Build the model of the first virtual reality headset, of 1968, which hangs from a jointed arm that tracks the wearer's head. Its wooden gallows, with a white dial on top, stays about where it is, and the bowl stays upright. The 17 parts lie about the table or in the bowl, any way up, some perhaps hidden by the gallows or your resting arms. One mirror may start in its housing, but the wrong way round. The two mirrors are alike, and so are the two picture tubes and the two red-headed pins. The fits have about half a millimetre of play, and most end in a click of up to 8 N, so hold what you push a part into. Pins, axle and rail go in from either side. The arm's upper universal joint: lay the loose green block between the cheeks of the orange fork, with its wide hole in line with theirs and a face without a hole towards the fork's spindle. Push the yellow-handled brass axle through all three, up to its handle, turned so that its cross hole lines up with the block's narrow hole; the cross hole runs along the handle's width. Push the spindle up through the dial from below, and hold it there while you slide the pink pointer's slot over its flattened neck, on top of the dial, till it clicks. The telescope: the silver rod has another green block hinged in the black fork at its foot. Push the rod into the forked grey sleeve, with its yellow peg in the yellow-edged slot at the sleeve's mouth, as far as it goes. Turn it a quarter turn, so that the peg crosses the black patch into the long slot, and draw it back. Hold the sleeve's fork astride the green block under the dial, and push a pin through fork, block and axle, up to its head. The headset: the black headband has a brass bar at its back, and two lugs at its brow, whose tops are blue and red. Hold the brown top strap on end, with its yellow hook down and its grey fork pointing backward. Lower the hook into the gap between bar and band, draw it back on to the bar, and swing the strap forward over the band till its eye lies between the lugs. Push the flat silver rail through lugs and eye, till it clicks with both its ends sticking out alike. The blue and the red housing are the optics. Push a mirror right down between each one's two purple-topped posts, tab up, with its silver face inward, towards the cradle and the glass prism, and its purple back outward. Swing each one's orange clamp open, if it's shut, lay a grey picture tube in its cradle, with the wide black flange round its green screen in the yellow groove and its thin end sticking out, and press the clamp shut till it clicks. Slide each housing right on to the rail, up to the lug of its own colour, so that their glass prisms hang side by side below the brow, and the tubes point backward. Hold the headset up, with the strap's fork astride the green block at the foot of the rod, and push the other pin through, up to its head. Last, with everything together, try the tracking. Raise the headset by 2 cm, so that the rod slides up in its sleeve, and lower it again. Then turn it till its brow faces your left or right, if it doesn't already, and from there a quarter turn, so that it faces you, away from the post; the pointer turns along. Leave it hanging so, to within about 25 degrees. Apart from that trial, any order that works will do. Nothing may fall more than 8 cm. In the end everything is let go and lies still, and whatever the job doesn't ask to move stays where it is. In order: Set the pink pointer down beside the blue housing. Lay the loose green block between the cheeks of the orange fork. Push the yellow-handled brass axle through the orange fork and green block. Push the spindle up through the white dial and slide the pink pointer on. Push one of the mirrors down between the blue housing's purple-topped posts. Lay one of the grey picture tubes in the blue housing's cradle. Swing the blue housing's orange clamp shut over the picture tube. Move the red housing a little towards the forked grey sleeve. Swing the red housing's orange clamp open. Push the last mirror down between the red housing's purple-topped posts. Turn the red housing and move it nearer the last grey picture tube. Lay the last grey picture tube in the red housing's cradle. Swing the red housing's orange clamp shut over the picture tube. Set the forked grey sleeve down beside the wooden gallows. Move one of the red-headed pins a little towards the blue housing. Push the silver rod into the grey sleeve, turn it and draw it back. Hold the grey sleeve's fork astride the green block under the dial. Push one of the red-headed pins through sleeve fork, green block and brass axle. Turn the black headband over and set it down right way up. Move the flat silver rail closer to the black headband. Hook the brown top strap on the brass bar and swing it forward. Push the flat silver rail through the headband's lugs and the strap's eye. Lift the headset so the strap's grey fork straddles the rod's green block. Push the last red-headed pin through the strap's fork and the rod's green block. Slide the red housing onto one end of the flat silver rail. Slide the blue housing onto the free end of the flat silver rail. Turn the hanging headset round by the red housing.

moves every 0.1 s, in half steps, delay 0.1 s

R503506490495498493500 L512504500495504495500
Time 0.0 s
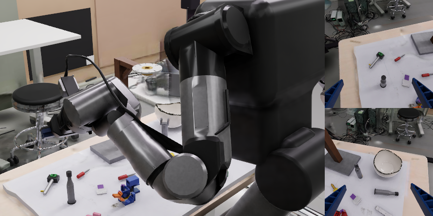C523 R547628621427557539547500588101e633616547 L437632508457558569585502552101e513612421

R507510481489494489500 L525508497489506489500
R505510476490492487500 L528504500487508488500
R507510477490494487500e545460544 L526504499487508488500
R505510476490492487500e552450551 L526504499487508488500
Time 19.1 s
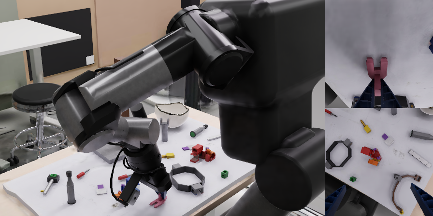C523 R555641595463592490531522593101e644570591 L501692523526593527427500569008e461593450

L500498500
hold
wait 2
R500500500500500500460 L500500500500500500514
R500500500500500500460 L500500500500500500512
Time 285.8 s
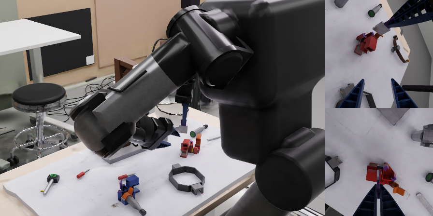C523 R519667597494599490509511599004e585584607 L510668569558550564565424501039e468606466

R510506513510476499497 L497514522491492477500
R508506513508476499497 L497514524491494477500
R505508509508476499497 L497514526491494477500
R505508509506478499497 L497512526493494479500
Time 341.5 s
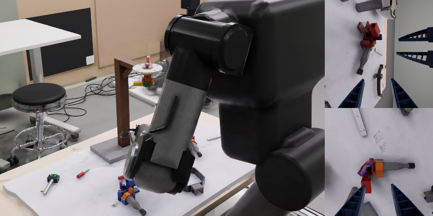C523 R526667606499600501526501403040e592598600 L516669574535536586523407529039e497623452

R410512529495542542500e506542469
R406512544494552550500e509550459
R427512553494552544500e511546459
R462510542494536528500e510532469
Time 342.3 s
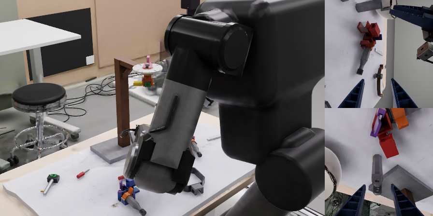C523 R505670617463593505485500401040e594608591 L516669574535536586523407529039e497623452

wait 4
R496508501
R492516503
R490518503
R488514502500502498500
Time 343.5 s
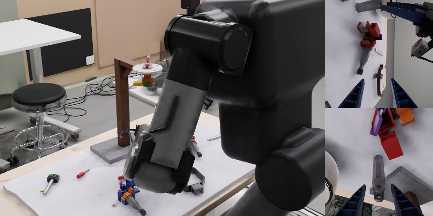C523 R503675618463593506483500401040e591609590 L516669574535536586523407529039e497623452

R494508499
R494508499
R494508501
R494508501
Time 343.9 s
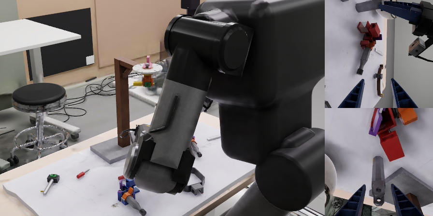C523 R502677618463593506483499401040e589609590 L516669574535536586523407529039e497623452

R496508499
R496508499
R496508499
R494508499
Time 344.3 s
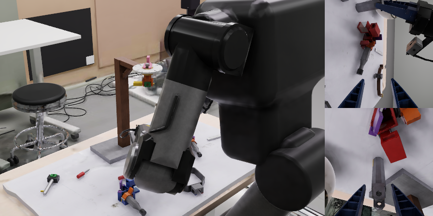C523 R501679619463593506483499401040e588609590 L516669574535536586523407529039e497623452

R494508499
R494510501
R496508501
R496504499502500500461
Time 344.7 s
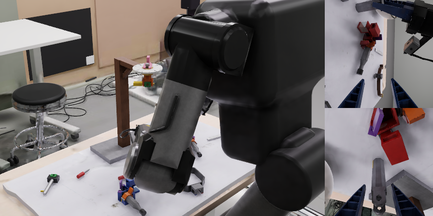C523 R501680619463593506483499401040e588609589 L516669574535536586523407529039e497623452

R498500500502500500461
R498500498500498500475
R500500498500498500479
R500500498500500500479
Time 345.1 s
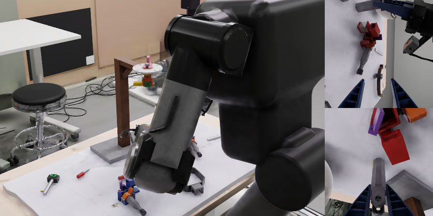C523 R500680619463593506483500401022e587610589 L516669574535536586523407529039e497623452

R500500500500500500479
hold
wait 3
R502484500
R506468499
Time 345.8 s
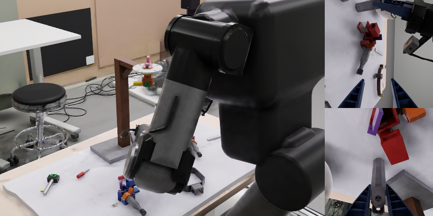C523 R501680619464593506483500401022e588609590 L516669574535536586523407529039e497623452

R506458499
R506460501
R504476501
R500490500
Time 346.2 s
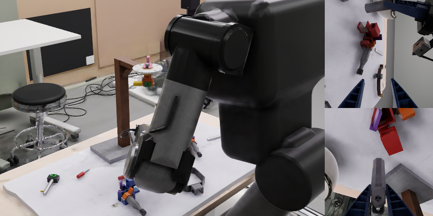C523 R501673618463593507484501401022e590608591 L516669574535536586523407529039e497623452

hold
hold
L500500498e496498499
L503504490498504500500e490496497
L509510479496510499500e485492494
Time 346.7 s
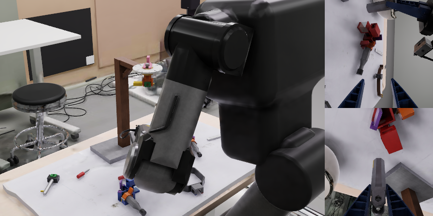C523 R501672618463593506484500401022e590608591 L516670573536536586523407529039e497623452

L510516469494512499500e477490493
L509522459492514497500e471486488
L509524449492516497500e466482485
L505524442492516497500e462478485
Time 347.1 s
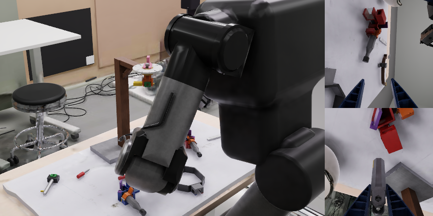C523 R501672618463593506483500401022e590608591 L518673566544539581524408531039e492621450

L500524434493518495500e458474482
L493520429491516495500e456470482
L483516425491514495500e454464480
L475510424493514493500e452460482
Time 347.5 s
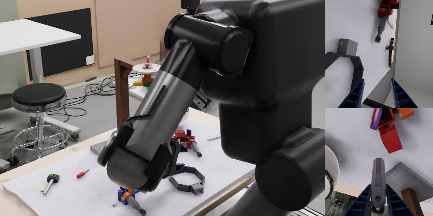C523 R502672618463593506483500401022e590608591 L518677551556541572524409532039e483614445

L463506425493510493500e452456482
L451498429495504495500e454452480
L442492432497502496500e456450478
L431486437499498496500e458448481
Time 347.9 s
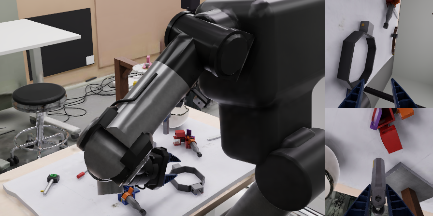C523 R502672618463593506483500401022e590608591 L511676538561540568522408534039e475606442

L421480443500494498500e462444481
L414476451500490500500e466444482
L409470456501488504500e470444482
L406466462503486506500e474444483
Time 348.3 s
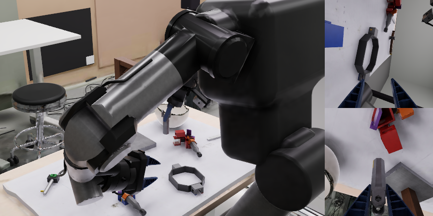C523 R502672618463593506483500401022e590608591 L493670526557538573519408533039e467594437

L403464467505484507500e478448485
L405464472505482509500e481452488
L409466474505482509500e485454488
L416466475507484509500e487460490
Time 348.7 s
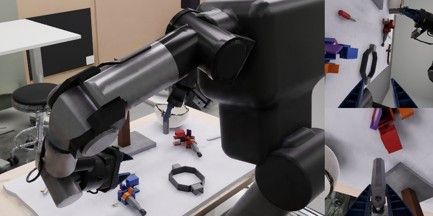C523 R502672618463593506483500401022e590608591 L476663521547537580519407531039e463585435

L426468478507486511500e491466493
L440474482503490508500e493470493
L455480488501492506500e495480495
L472488494501494504500e499488496
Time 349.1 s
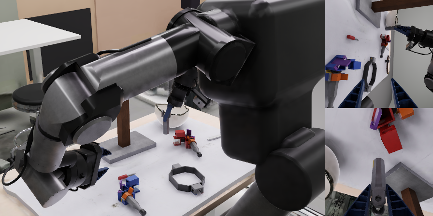C523 R502672618463593506483500401022e590608591 L461656517537536586523407529039e461579433

L488496496e498494498
hold
hold
hold
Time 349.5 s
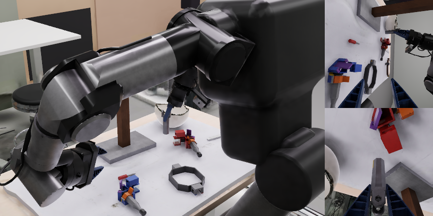C523 R501672618463593506483500401022e590608591 L460656517536536586523407529039e461578433

hold
R500500498500498500490e498498502
R496502487500488498490e498496504
R491502475502476498490e493492507
R488502464502466498490e492486513
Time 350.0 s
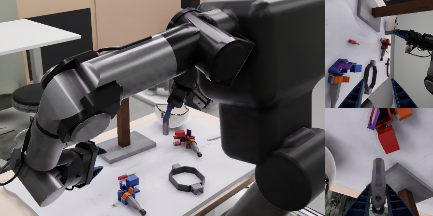C523 R501673616463593504489500401022e589607592 L460656517536536586523407529039e461578433

R487504456502458498490e490482517
R490506450504452497490e488480519
R495508447504446497490e487476521
R501510444502442498490e487474521
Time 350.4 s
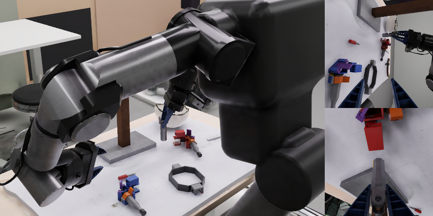C523 R499674605465593493522501402022e587604594 L460656517536536586523407529039e461578433

R511510449502440498490e487472521
R518512452502440498490e487470523
R523512459502442498490e487468523
R531512466502444498490e487466521
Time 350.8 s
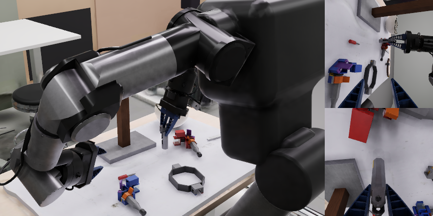C523 R502676592473594478566501425022e585598599 L460656517536536586523407529039e461578433

R534510474500448498490e489468521
R537510483500452500490e492468519
R536508488500456502490e494468517
R537506497500462500490e496470516
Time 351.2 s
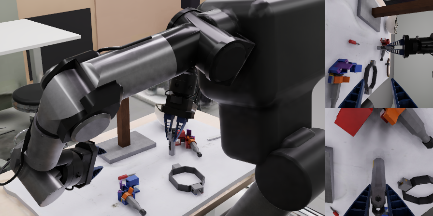C523 R509678586482593468589501454022e583592602 L460656517536536586523407529039e461578433

R534504502500468500490e496474514
R528504506500474502490e498476512
R523504507500480502490e501480510
R517502508502486502490e501484508
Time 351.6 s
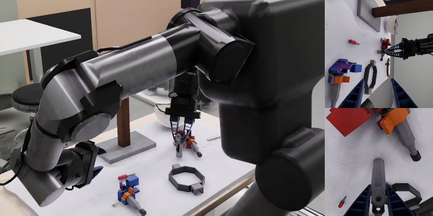C523 R514679585488592464596501471022e582588604 L460656517536536586523407529039e461578433

R511500507502492500490e501490504
R505500505e500496502
hold
hold
